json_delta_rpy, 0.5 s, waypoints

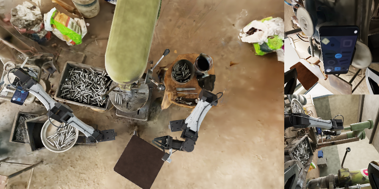R -69 -64 1016, 31 95 2, 15 -7 99, 98. L 399 745 899, 12 69 -72, -33 -65 -68, 98. Camera -3 1 2137, 19 -2 -98, -13 -99 0

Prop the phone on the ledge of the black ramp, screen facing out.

{"done": true}
